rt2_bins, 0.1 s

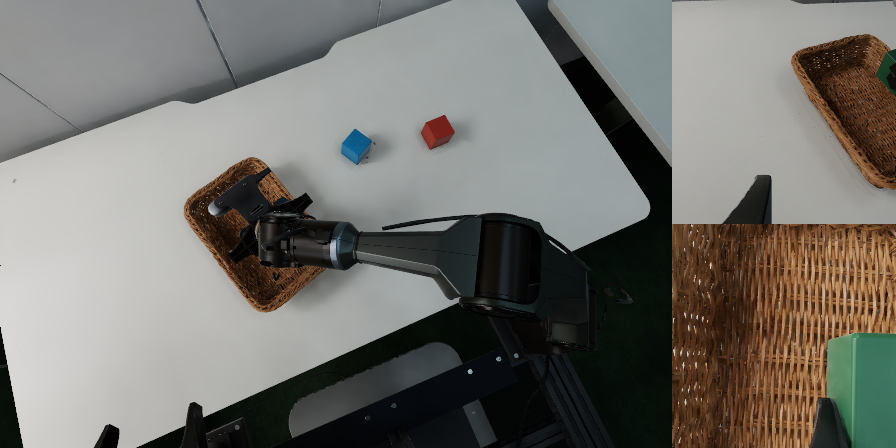R 346 74 119, 40 12 -91, 28 -96 0, 49. L 111 274 301, 83 -18 -52, -17 -98 7, 98. Camera 146 20 768, 22 -9 -97, -39 -92 0

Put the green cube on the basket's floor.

0 130 135 122 129 128 128 190 128 128 128 128 128 128 0
